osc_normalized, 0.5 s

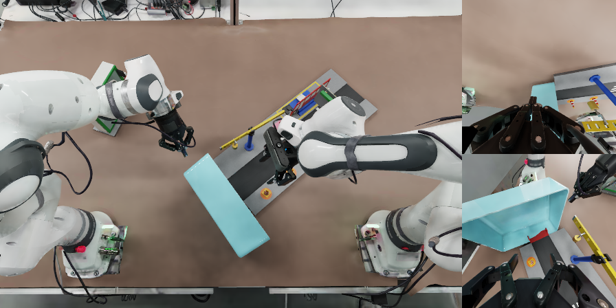R 169 -86 193, -20 48 -85, 96 28 -7, 72. L 255 191 135, -50 -26 -82, 43 -90 2, 0. Camera -80 21 1045, 34 1 -94, 0 -100 -1

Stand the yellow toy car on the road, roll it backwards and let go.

[0.059, -0.303, 0.345, -0.107, -0.024, -0.333, -0.71, -0.001, -0.001, 0.002, 0.000, 0.000, 0.000, 0.99]
